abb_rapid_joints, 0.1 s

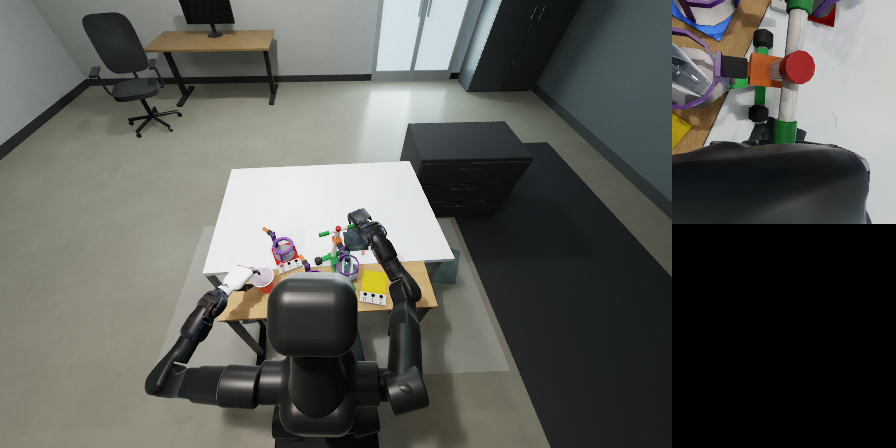R joints -69 -22 26 26 -52 4 46, 642 -90 210, 12 39 -91, 83 47 31, 19, tips -54 94 164, -58 133 177, -50 91 113, -69 94 108, -86 95 101. L joints -10 60 -4 -20 25 -3 -22, 406 312 137, 24 -17 -96, 85 -44 29, 44, tips -5 113 152, -4 179 160, 16 107 102, 27 112 103, 43 113 105. Camera -95 -35 1141, 63 1 -78, 2 -100 0
T_ROB_R: MoveAbsJ [-68.5,-21.9,26.3,26.0,-52.5,4.4,46.2], vmax, fine, tool0;
T_ROB_R: g_MoveTo 18.6;
T_ROB_R: Set_thumb [-53.7,94.3,164.5];
T_ROB_R: Set_index [-57.7,132.7,177.5];
T_ROB_R: Set_middle [-50.4,91.4,112.9];
T_ROB_R: Set_ring [-69.3,93.9,108.5];
T_ROB_R: Set_little [-86.4,95.4,101.3];
T_ROB_L: MoveAbsJ [-9.6,59.8,-4.5,-19.7,25.4,-2.7,-22.2], vmax, fine, tool0;
T_ROB_L: g_MoveTo 44.3;
T_ROB_L: Set_thumb [-4.8,113.1,152.1];
T_ROB_L: Set_index [-3.7,178.7,159.6];
T_ROB_L: Set_middle [16.1,107.2,101.6];
T_ROB_L: Set_ring [26.6,112.0,103.3];
T_ROB_L: Set_little [42.7,113.3,105.2];

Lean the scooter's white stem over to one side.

T_ROB_R: MoveAbsJ [-69.5,-20.5,29.0,21.8,-55.9,7.1,49.1], vmax, fine, tool0;
T_ROB_R: g_MoveTo 0.0;
T_ROB_R: Set_index [-57.7,132.6,177.4];
T_ROB_L: g_MoveTo 49.9;
T_ROB_L: Set_thumb [-4.7,113.7,151.9];
T_ROB_L: Set_index [-3.7,178.0,159.7];
